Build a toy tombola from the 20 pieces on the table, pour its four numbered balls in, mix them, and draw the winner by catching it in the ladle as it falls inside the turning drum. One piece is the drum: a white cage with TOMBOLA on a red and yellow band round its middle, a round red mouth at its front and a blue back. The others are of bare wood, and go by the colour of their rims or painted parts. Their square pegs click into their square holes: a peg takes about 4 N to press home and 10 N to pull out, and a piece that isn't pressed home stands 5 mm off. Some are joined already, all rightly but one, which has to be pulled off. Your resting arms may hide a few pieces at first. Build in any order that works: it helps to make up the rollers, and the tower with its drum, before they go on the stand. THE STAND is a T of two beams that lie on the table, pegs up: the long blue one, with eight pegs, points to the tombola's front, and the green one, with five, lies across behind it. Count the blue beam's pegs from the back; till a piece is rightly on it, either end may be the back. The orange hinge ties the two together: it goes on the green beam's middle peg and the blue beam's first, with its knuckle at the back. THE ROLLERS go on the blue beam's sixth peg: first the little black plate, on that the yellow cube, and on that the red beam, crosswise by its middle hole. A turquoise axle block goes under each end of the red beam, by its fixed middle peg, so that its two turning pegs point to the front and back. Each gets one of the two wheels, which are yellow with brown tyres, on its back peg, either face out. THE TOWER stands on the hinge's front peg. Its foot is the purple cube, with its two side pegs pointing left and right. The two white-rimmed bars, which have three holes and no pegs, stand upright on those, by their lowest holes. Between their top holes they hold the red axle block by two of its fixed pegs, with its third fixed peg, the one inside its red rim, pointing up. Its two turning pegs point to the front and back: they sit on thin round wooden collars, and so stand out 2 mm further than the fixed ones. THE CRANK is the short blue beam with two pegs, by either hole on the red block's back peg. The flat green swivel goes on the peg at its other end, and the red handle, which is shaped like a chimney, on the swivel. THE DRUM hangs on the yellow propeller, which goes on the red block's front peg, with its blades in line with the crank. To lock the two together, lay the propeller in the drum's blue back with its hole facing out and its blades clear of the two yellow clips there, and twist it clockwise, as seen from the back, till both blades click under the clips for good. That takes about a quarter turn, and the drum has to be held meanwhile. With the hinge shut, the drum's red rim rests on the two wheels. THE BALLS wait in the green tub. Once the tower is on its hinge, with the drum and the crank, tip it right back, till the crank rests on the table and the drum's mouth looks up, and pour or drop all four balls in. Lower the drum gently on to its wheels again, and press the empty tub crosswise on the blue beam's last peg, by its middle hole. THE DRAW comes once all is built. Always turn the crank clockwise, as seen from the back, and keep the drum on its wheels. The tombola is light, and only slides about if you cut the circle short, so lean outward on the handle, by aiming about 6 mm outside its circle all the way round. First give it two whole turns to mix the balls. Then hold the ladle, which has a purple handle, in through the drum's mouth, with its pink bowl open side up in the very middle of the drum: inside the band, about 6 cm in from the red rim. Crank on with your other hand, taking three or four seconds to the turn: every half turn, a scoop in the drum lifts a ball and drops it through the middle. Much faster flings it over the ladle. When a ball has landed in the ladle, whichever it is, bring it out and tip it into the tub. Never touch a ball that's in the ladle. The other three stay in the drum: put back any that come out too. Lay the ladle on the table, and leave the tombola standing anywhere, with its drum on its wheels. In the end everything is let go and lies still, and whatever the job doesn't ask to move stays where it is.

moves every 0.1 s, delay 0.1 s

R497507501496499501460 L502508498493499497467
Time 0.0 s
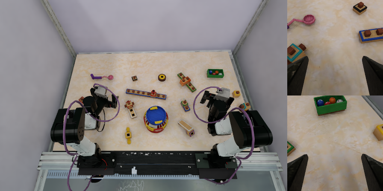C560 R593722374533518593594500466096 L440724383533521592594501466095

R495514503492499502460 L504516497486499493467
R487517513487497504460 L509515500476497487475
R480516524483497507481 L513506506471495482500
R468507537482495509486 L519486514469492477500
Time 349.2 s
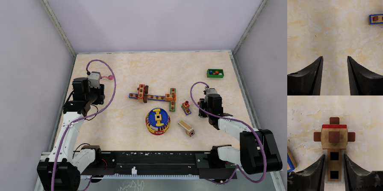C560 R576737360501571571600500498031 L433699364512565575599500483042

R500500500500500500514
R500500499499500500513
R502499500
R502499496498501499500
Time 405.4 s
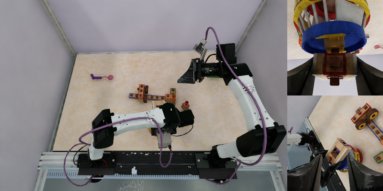C560 R532663363411537527546564561044 L511707336489594533401492490063

L501497499
L502498500
L503499500
L503499500
L503500500
L503500500
L503500500
L503499500
L503500500
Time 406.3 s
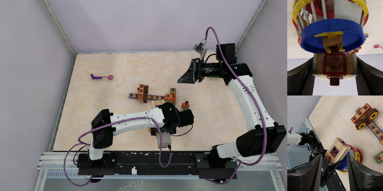C560 R532663363411537527546564561044 L511706336489594534401492489063

L502500499
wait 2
L501501498500501501490
L501502496
L501502496
L501502498
L501502498
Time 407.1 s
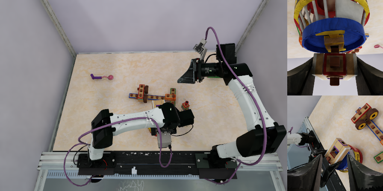C560 R532663363411537527546564561044 L511706335490594534401493490063

L500502499
L500502499
L500502499
L500502499
L500502499
L500502499
L500502500
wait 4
L499502500
L499503501
L499504501
L499504501
L499504501
L499504501
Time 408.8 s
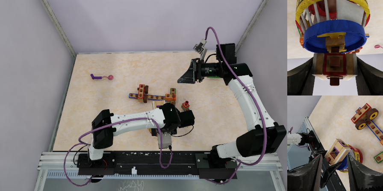C560 R532663363411537527546564561044 L511706335489594534401493490063

L499505501
L499506501
L499507501
L499507501
L499507501
L498507501
L498507500
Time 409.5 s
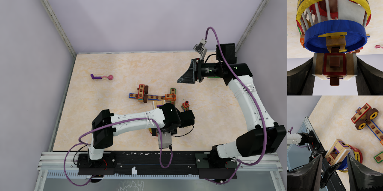C560 R532663363411537527546564561044 L512706335490594534401493490063

L498506500
L498505500
L497505499
L497505498
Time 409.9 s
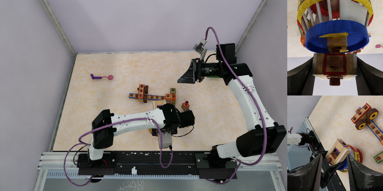C560 R532663363411537527546564561044 L512706336490593535401494490063

L497504497
L497504497
L497504497
L497504497
L497504497
L497500498499500501490
L497496499
L494494497499499502490
L490491495498498504490
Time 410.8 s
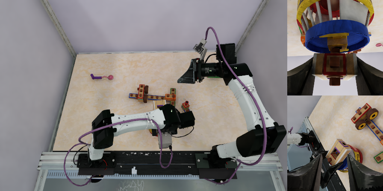C560 R532663363411537527546564561044 L512706336490593537401494490063

L484489492494491507490
L479487490490484510490
L491487495490476505490
L501488501493471500490
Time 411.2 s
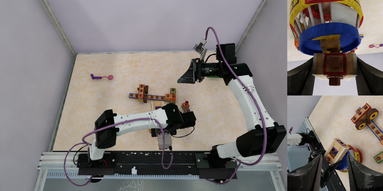C560 R532663363411537527546564561044 L510706334482594530402486484063

L504491506498472496490
L504492508503475495490
L499494505503484498490
L497495503501491500490
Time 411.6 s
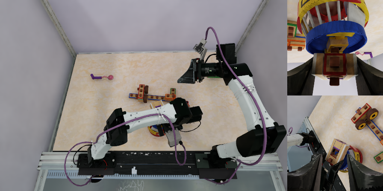C560 R532663363411537527546564561044 L512706335478595523408488462063

L495496502500495502490
L492497502499497504490
L492497502499498504490
L492497502499498504490
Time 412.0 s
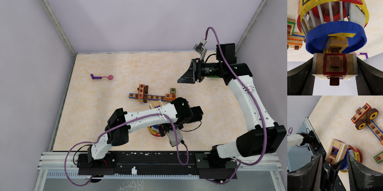C560 R532663363411537527546564561044 L512706335477595523410489459063

L492497502499498504490
L492497502499498504490
L492497502499498504490
L492497502499498504490
L493497501499498504490
L493497501499499504490
L494497499499499504490
L494497498499499504490
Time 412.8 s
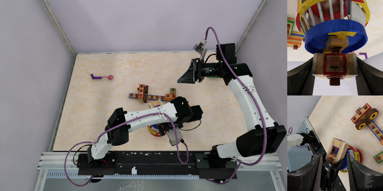C560 R532663363411537527546564561044 L512707336477595523410489457063

L494497498499500504490
L493497498499500504490
L493497497498500504490
L493497497498500504490
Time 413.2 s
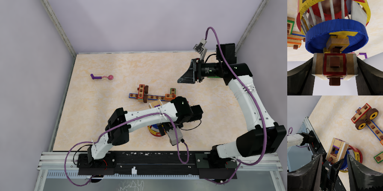C560 R532663363411537527546564561044 L512707336477594523410489457063

L496496498499500501490
L499494498500500500490
L502492499500500496490
L505490500501499492490
L508490500502497486490
L512491501503496479490
L513490501503495474490
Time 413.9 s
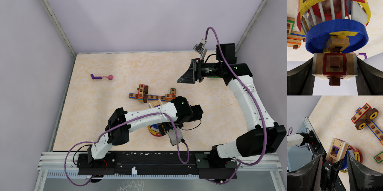C560 R532663363411537527546564561044 L511707335476595522411488456063

L521489504505494467490
L529489507506494463490
L533490509508494463490
L535490510509496466490
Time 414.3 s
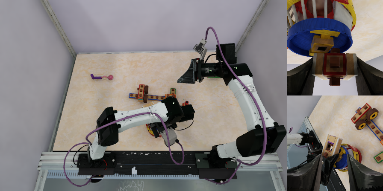C560 R532663363411537527546564561044 L504707333481596519413492452063

L535492511509497469490
L535493512508498473490
L535494512508499476490
L536493513508499478490
